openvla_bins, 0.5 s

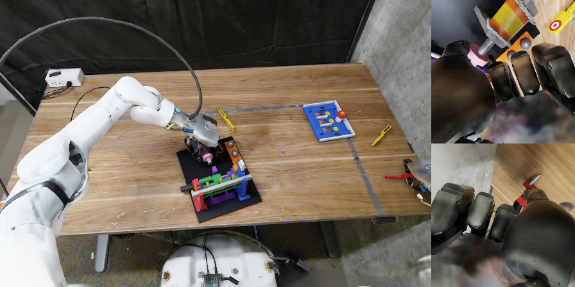R 657 110 933, 28 27 92, -11 96 -24, 10, tips -14 -155 235, -14 -173 236, 3 -143 142, 23 -147 143, 40 -148 124. L -29 44 928, -4 56 83, 94 -25 21, 32, tips -44 146 232, -44 188 232, -19 151 138, 1 153 133, 18 163 120. Camera 875, 0 -55 -83

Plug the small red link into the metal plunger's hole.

128 128 128 128 128 128 0 128 128 128 128 128 128 128 128 128 128 128 128 128 128 128 128 128 128 128 128 128 132 126 123 129 126 133 129 128 128 128 128 128 128 128 128 128
